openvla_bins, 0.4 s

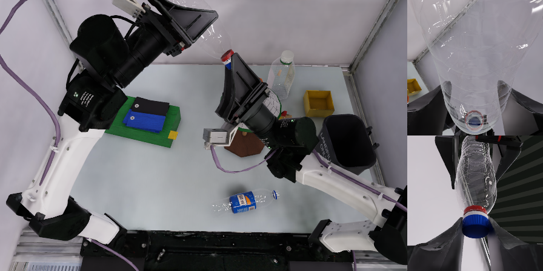R 55 -142 591, -67 -65 -35, 28 22 -93, 29. L -3 -217 560, 66 -73 17, 36 11 -93, 53. Camera 983, -1 -51 -86

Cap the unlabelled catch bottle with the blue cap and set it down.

128 128 129 124 124 126 0 127 128 128 128 128 128 35
